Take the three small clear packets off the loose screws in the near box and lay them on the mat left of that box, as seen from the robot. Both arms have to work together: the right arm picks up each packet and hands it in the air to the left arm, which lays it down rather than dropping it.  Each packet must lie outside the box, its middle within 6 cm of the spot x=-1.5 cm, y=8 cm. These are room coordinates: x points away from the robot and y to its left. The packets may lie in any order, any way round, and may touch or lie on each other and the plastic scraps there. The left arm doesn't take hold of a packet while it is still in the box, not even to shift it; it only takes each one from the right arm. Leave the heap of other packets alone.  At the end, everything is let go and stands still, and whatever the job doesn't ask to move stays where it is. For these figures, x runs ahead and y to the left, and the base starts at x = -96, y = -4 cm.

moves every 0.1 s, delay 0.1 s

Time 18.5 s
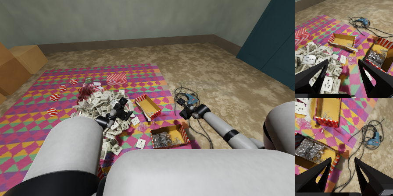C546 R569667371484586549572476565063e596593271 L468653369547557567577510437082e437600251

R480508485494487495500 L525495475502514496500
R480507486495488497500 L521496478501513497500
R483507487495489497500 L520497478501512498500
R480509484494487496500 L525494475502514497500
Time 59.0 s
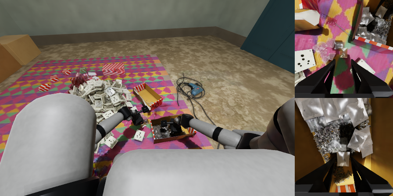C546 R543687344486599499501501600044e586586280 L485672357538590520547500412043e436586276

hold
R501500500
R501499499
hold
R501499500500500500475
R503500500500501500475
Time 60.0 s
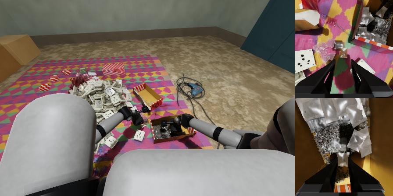C546 R544685345486599500501500600027e587585280 L485672357538590520547500412043e436586276

R500478499
R501469501
R503478503
R504493502
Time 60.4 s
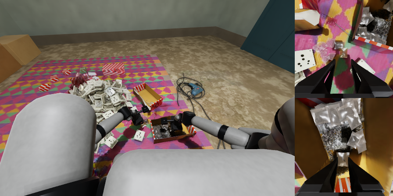C546 R543675346485599502500498600027e591583279 L485672357538590520547500412043e436586276

R501501498
R501502496
R500502496
R501502497
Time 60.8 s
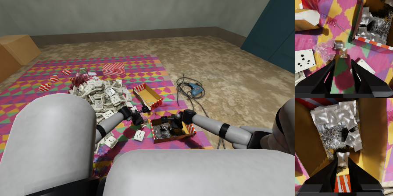C546 R543675346485599501500499600027e591582280 L485672357538590520547500412043e436586276

R500501498
hold
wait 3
R500495500495505505490 L499495498502503495500
R500489501491509510490 L498490496504505491500
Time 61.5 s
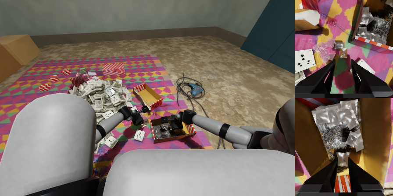C546 R542676343482598497503504600027e592581280 L485671357540589521546500411043e434585275

R503486505491511512490 L496488494504505489500
R502486503491510512490 L498490490503506489500
R498487499490509513490 L501490490503506488505
R496488498490510513490 L501489492504506488505
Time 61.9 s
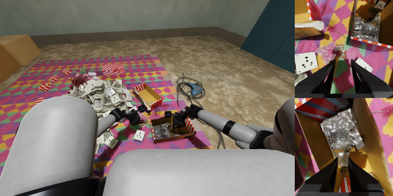C546 R543669344464593487517520597027e594581279 L484666356555580523539499408045e429584271

R495489499490510513490 L502489491504506489505
R494490498489510513490 L504490490504506489500
R492490497489510513490 L506489490504506488500
R490490497490511513490 L507490490504506488500
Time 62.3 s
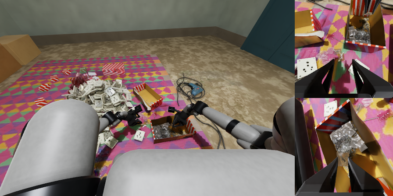C546 R542664344446582480525538589027e594582278 L485660353569569524532500405049e426584267

R486490497490511513490 L507491489503506489506
R486491496489510513490 L507493489503506489506
R485491495489510513490 L509492489504506489507
R485490496490511513490 L511493489504505489500
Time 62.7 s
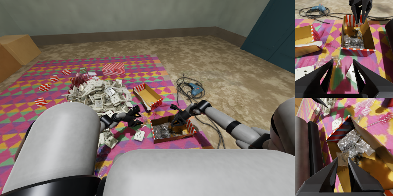C546 R537659342429567478529556578027e593584277 L488656350580556522525501403056e426585264

R485490496490511513490 L514492488504506488506
R485490495490510513490 L514493489504506488500
R485490496490510513490 L517491490504506488506
R485490496490510513490 L518491490504506488500
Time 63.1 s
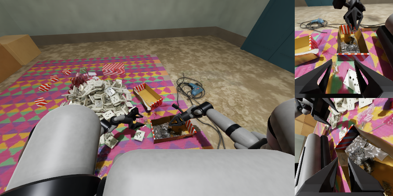C546 R532655341415550482529572563027e592588274 L492653346589542518518504402063e428588262

R485490496489510514490 L517491490504505488506
R485490496489511514490 L517491490504505488500
R485489497490511513490 L518491489504506488506
R486491495490511512490 L517491490505506488500
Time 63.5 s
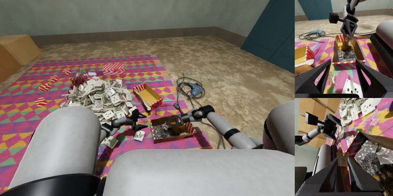C546 R527650339405530489522586547027e589592270 L498649342596526513511507401070e432592262

R485490497490511513490 L517491490505505488506
R486491497490511513490 L517491490504505488500
R486492497490510512490 L517491489504506488506
R486491497490510512490 L517490491505506488500
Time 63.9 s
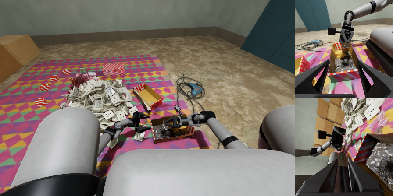C546 R522645337401511500511595530027e585598265 L504645338599510507505511401076e438596262

R486490498490511513490 L517490491505505488506
R486490497489511513490 L517490491505505488500
R490496497493507507490 L518494493503503492500
R495500499499502502490 L519498498501501497500
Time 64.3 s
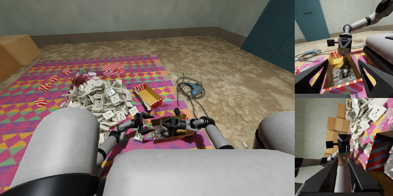C546 R517642336401496513498599516027e580603259 L510642336600496501501516401082e444599264

L516499500
R501500503 L515499499
R501500503 L512498499
R501501503 L512499499
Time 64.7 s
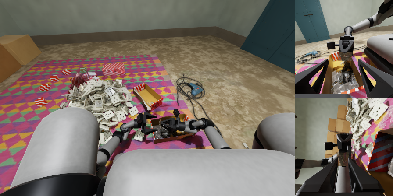C546 R517642335401496513498599516027e579603258 L514642336600496501502516401082e447600264

R501501502 L511499499
L510500499
L509500499
L509500499
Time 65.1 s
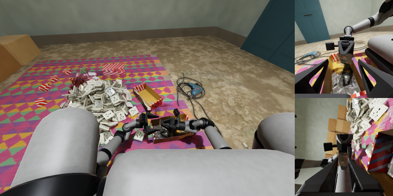C546 R517641336401496513498599517027e579603258 L516642336600496501502517401082e448600264

L507500498501501499460
L505500498500501499460
L503501499500500500465
L502500499501500500486
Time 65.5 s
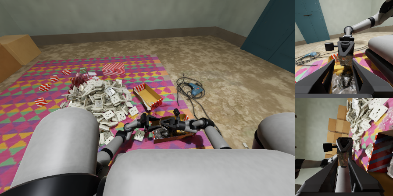C546 R517641336401496513499598517027e579603258 L518642336600495500501517401041e448601264

R499502499 L502500500501500500492
R499501499 L502500500501500500494
L501500500500500500494
L501500500500500500494
L501500500500500500504
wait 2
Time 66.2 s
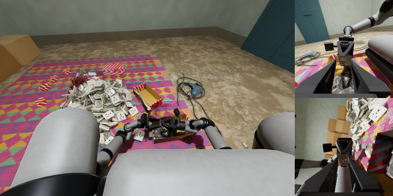C546 R517641336401497513499598518027e579603258 L518642336600496501501517401039e448601264

hold
R500501500499500500522 L500500500
R500501500499500500522
R510501501500503496516 L486504503498497507500
R520500503500506492500 L472508508494494514500
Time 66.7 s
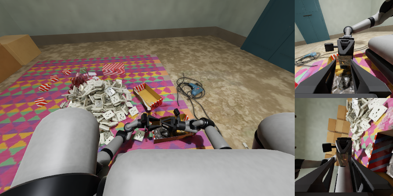C546 R518641337401499514501598517047e579604257 L518641337600497502503516401039e445599264

R524500503500507491500 L464515513493493519500
R521503500498506492500 L465520516493492519500
R519503500498505493500 L471518521495493518500
R518501501499505494500 L474516524495493517500
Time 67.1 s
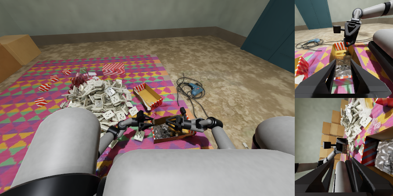C546 R528641339403511523515598516047e579605253 L506648343597523513512507401039e436595262

R510501500499503496500 L482510517497496511500
R509502500499503496500 L482510516497496511500
R511500501499504496500e505499495 L478516520495494514500
R509500501499503497500e507498496 L482510517497496511500
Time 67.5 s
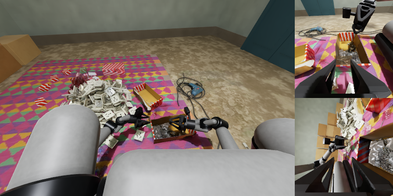C546 R532640339405516528521597514047e579605250 L498654350590540518519502402039e433591265

R511503500499502496500 L482508519497496511500
R513502501499503495500 L478516521495494515500
R510500501500503497500 L482511517497495511500
R506501500499502498500 L482509519497495511500
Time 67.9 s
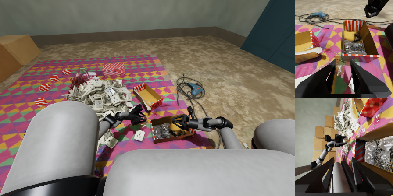C546 R537641340408522531527595513047e580604249 L492657357581555521525501403039e432588269

R508502500499503497500e505499496 L478516522494494514500
R507500501500502498500e507498497 L483510519497495510500
R508501500500502497500 L489509519498495510490
R509502501499502496500 L486519518495493515490
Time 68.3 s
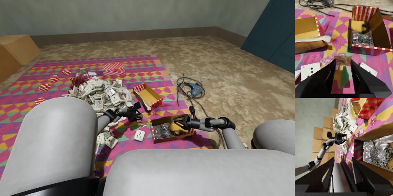C546 R539641340409525533530595512047e581604248 L484664362569569523532499405040e434586274

R510502501499503496500 L488525518493492517504
R507500501499502498500 L492524519494493516500
R506500501499502499500e508497498 L501529513495493516500
R505500500499502498500e510496497 L506533508495493516490
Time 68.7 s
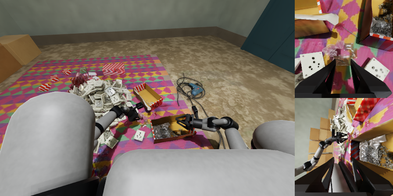C546 R542640341411528536534594510047e582604247 L479676368546586522543499410040e441586282

R506502500 L508520504496496509490
R504502500 L508514504
R504502501500501499500 L504516507
R505501501500502499500 L501517503
